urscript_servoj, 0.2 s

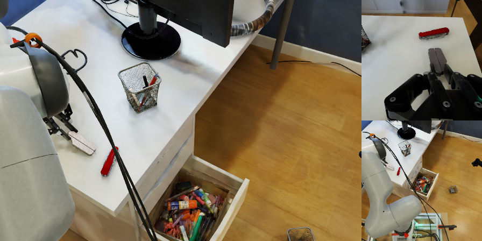R joints 30 59 6 -72 -28 84 -20, 511 210 40, -33 -70 -63, -91 42 0, 24. Camera -94 -152 900, 62 6 -78, 10 -99 0
servoj([0.5167, 1.0220, 0.1117, -1.2482, -0.4966, 1.4609, -0.3505])
rq_move(186)

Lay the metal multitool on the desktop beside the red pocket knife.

servoj([0.5183, 1.0688, 0.1115, -1.2027, -0.4981, 1.4795, -0.3537])
rq_move(242)
